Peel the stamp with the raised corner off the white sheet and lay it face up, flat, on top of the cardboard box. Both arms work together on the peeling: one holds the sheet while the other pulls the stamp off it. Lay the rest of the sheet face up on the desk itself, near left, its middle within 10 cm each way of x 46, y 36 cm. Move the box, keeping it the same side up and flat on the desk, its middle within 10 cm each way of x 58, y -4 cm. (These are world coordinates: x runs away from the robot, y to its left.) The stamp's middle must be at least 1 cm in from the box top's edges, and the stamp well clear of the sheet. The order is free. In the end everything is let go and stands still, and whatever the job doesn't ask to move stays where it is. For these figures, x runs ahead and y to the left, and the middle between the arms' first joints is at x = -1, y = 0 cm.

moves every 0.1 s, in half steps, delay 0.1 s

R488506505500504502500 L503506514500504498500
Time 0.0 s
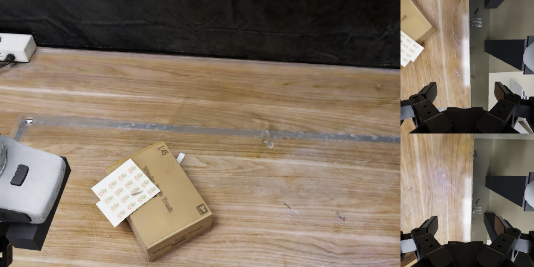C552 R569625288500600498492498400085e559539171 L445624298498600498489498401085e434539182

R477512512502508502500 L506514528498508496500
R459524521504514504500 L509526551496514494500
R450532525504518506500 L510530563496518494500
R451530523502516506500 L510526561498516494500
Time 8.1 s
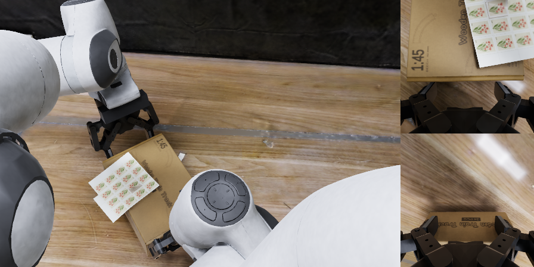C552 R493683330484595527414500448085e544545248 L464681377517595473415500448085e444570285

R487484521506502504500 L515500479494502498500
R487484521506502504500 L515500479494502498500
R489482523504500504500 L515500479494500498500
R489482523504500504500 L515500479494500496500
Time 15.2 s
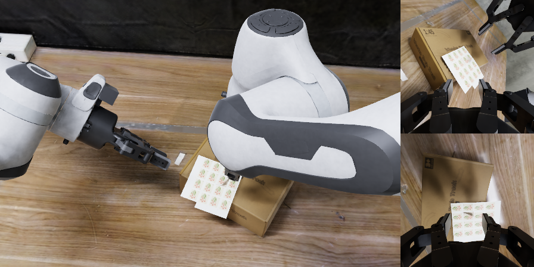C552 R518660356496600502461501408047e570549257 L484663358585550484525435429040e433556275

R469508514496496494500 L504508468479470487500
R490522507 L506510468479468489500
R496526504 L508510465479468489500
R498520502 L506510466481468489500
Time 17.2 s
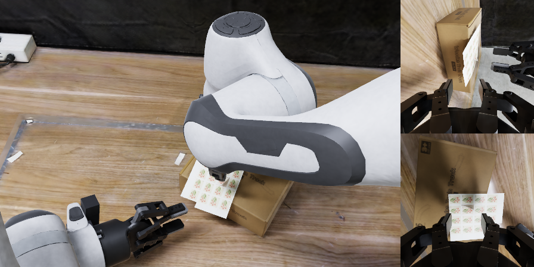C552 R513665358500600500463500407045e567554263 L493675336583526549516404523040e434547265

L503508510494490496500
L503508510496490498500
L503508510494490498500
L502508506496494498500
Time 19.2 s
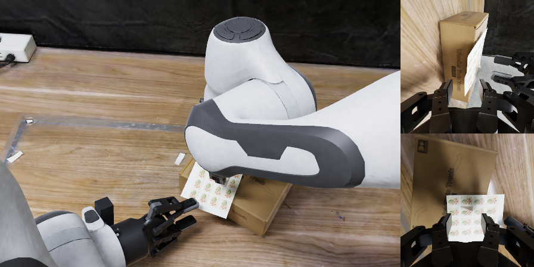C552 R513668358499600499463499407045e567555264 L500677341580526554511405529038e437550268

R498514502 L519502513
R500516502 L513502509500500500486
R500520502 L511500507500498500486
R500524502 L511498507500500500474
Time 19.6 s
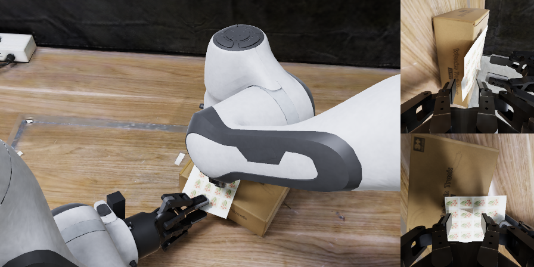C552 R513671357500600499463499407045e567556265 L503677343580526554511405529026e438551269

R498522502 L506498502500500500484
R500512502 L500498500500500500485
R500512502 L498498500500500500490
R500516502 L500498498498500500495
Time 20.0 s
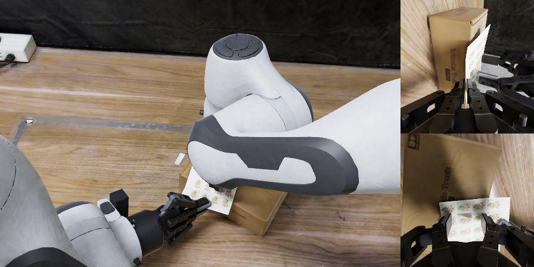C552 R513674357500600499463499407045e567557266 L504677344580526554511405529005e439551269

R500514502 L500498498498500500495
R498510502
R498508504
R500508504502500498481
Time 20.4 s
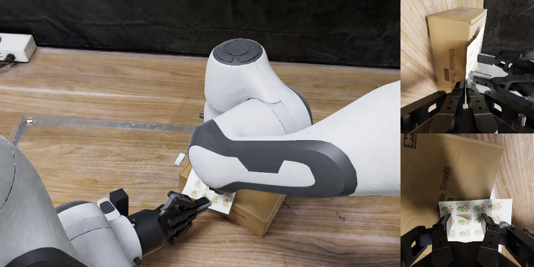C552 R513676357500600499463499407045e567558267 L504676344580526554511405529002e439550269

R500508504502500498481
R498506500500500500466
R500508500500500500476
R500510498498500500485
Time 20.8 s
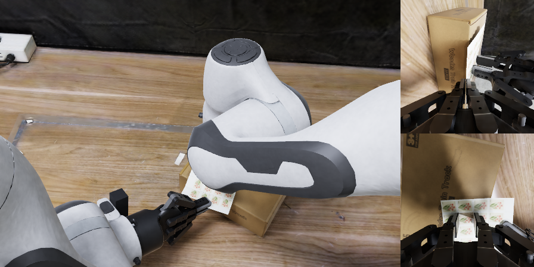C552 R513676358500600500463500407022e567558267 L504676344580526554511405529002e439550269

R500510498498500500487
R500510498498500500487
R500510498498500500487
R500510498
R500510498
R500508498
R500508498
R500510498
R500510498
R500508498
R500508498
R500510498
R500508498
R500508498
R500508498
R500508498
R500508498
R500510498
R500510498
R500508498
R500508498
R500508498
R500508498
R500510498
R500508498
R500508498
R500508498
R500510498
R500508498
R500508498
R500508498
R500506498
R500504500494500502490
R502498500486500505490
R502492502482500505490
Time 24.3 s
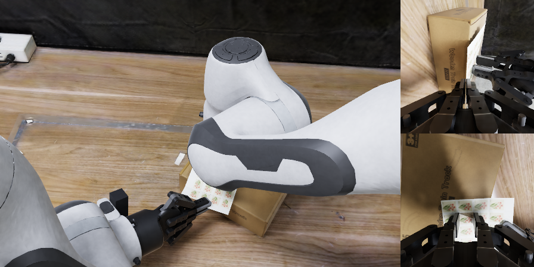C552 R513676358499600498463498407021e567559267 L504676344580526554511405529002e439550269

R502484504482500505490
R502476506484500505490
R503470508486500507490
R503472508488500505490
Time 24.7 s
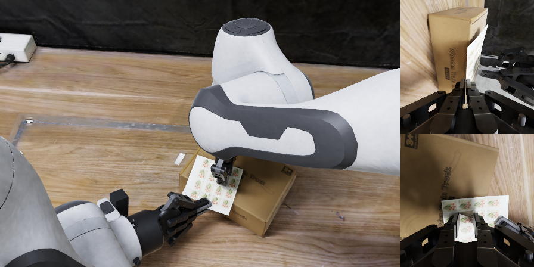C552 R514672358494599485464484408021e569562270 L504677344580526554511405530002e439550269

R498482506490500503490
R496486504494500502490
R496492504
R500496500
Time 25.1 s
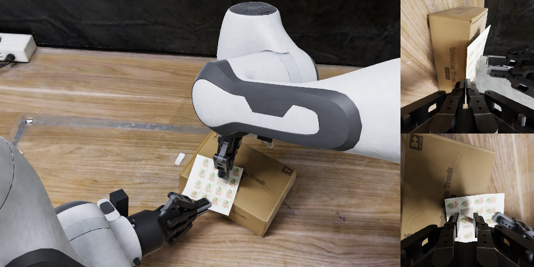C552 R514669359492598481464480409021e569564271 L504677343580526554511405530002e439550269

hold
hold
hold
R500496500
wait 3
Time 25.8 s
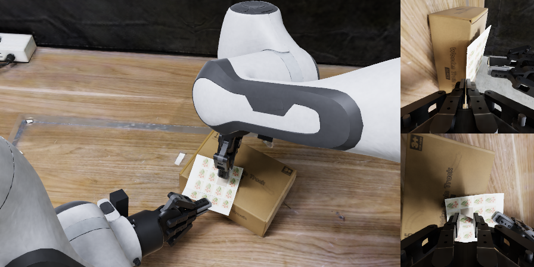C552 R514669359492598481464479409021e569563271 L504677343580526554511405530002e438550269

hold
R502500502 L492496501
R504500504502500500490 L486494497
R506500506506500498490 L463490490
R510500505508500495490 L443486488
R512502503508500495490 L431482486
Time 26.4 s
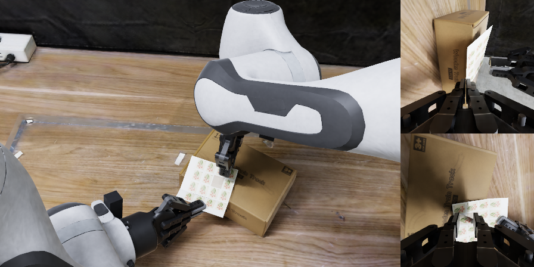C552 R515669360494598484464482408021e570563270 L497677342579528554512406531002e437549267

R512502505508500497490 L433478490
R511504507508500497490 L441482492
R510504505508500495490 L441484492
R508502505508500495490 L437486492
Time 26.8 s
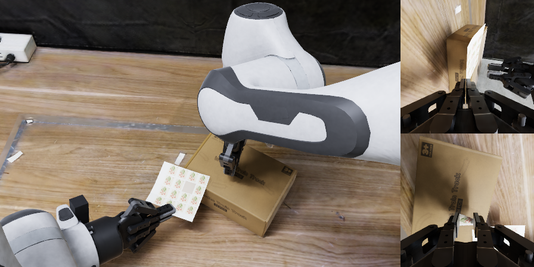C552 R517669361495599488464487408021e570561269 L484676340579528554512405530002e432547265

R510502505508500495490 L431486490
R506502504506500498490 L460484495
R506502504506500498490 L464486494500504498498
R508502505508500497490 L455490493496504500498
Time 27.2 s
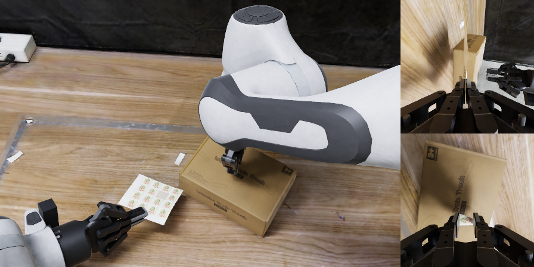C552 R518669362497600492464491407021e570559268 L473676338580527554512405530002e428546263

R512502507508500497490 L425492493494504502498
R508502503 L454488495
R506504504504502498490 L466492494496506500498
R506504504506500496490 L457498493492506501498
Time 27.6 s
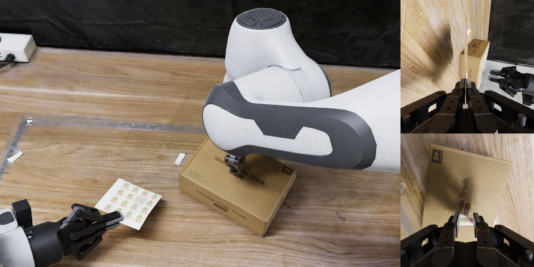C552 R520669363498600495463495407021e570558267 L462677335580532550515407534002e424546261

R508506503508500495490 L427500491490506503498
R504504504 L452492495
R504506504 L466494494494506500498
R502508504 L457500493490508503498
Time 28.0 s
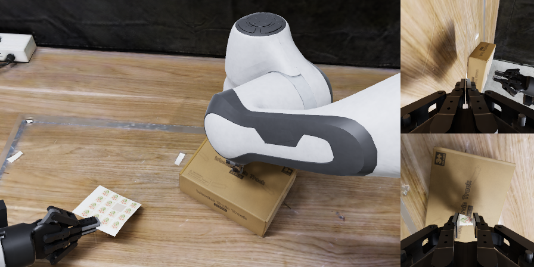C552 R521669363500600498463498407021e570558266 L451678333581537546519410539002e421546260

R502510504504500500490 L427500493488508505498
R500508504 L454494495494504500498
R502510502 L466496494494504500498
R502510500 L457500493490506503498
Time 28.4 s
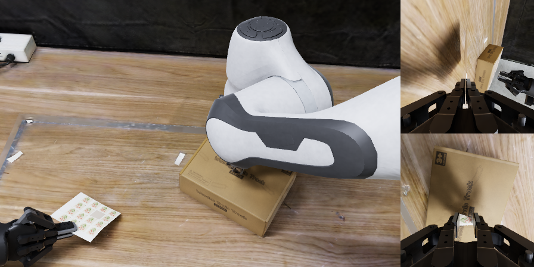C552 R522671363499600500463499407021e570558266 L440679331581542541523413544002e418546260

R500514502 L427500491488508505498
R498512502 L454494495494506500498
R498512504 L465498492494506498498
R500510504 L463504492492506501498
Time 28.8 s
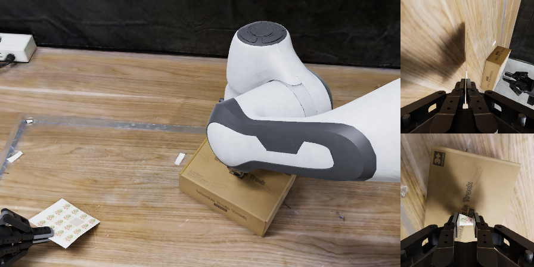C552 R522673363499600500463499407021e570558267 L429681329581547535528417548002e415548261

R500512502 L441502494492506503498
R500508502 L464494496
R498506502 L484502497496504498498
R498508502 L488508499494502500498
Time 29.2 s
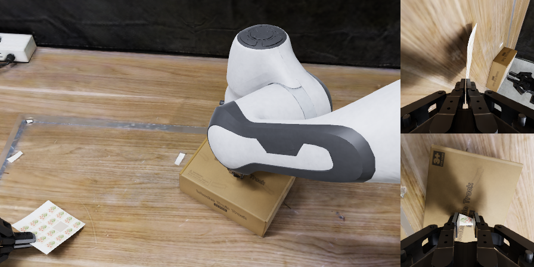C552 R522674363499600500463499407021e570559268 L420683327581550530531420552002e412550262

R498510502 L478510501
R500508504 L486500501498502500498
R500504504 L500500500
R500504504 L504502502
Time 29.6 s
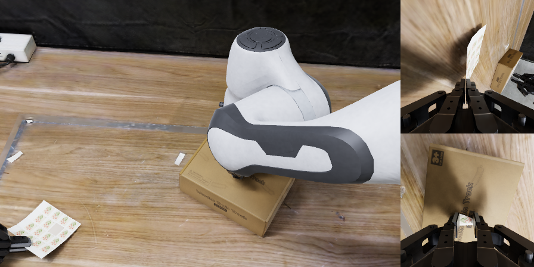C552 R522675363499600500463499407021e570559268 L417686327580553528533422553002e411552264

R498504502 L504506504
R498506502 L502508506
R498504502 L502500506
R500506504 L502500506
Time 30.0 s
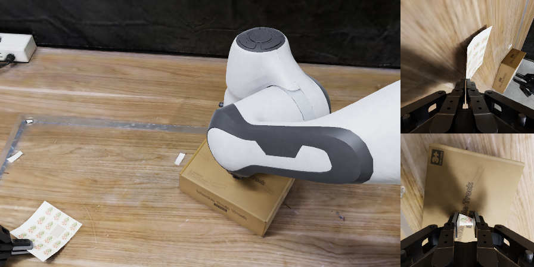C552 R522675363499600500463499407021e570560268 L417689327581553527533422553002e411553266

R500506504 L502500506
R500504502 L502500506
L502496506
L502490506
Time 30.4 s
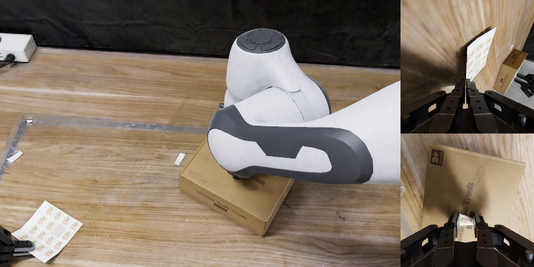C552 R522676363499600500463499407021e570560268 L417691327581553527533422553002e410554267

L502490504
L502490502
L502494500
hold
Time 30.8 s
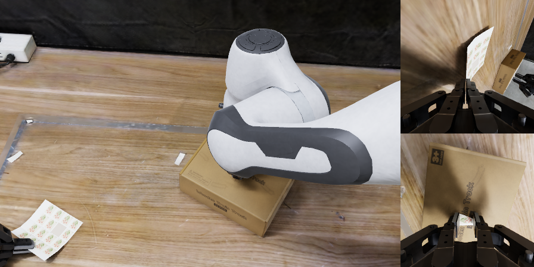C552 R522676363500600500463500407021e570560268 L417690327581552528532422553002e410554267

hold
hold
hold
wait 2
R500502500500500500514 L500500500500500500514
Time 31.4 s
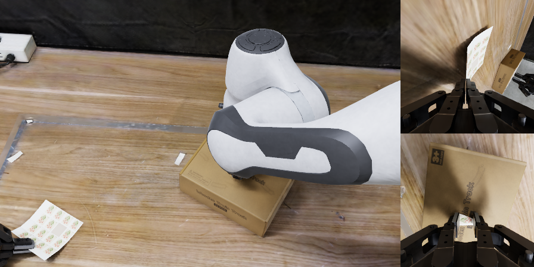C552 R522676363500600500463500407021e570560268 L417689327581552528532422553002e410554266

L500500500500500500507
L500500500500500500505
R498500502500500500491
R498498502500500500485
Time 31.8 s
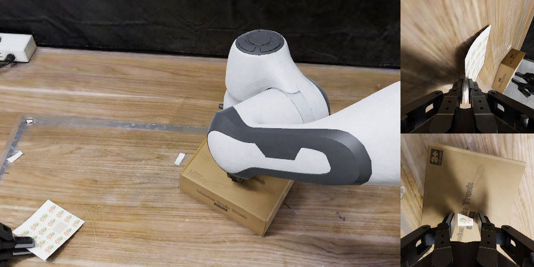C552 R522676363500600500463500407034e570560268 L417689327581552528532422553009e410554266

R498500500498500500489
hold
hold
hold
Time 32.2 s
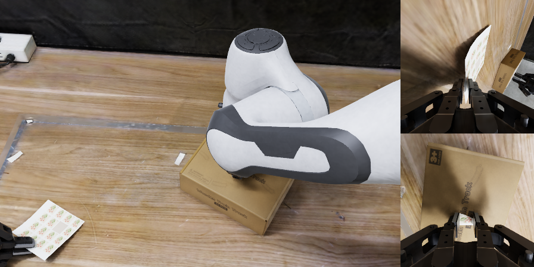C552 R522676364500600500463500407021e570560268 L417689327581552528532422553009e410554266

hold
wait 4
R500500500500500500520 L498500500500500500505
R500500500500500500520 L496500498500500500505
R500496500500500500521 L486498495
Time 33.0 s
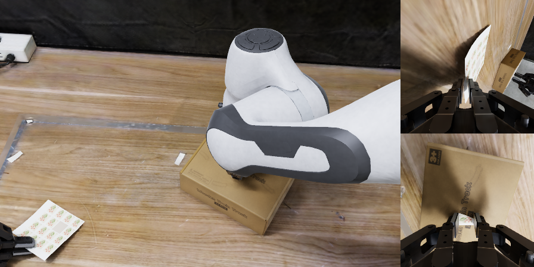C552 R522676363500600499463499407033e570560268 L417689327581552528532422553014e410554266

R502490500502500500512 L477498491
R500474498502500500505 L465492488500500500505
R500460498 L459490487500502500505
R507442489500500498511 L457470485500502500519
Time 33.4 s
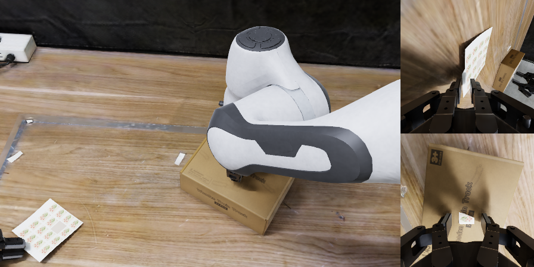C552 R522674364500600500463500407046e570559267 L412688325581552528532422553017e409553265

R517432483498500498509 L457452487500500498515
R526424474498500500510 L461426487500500500519
R532422470 L465416484500502500509
R526442472 L477434487500502500506
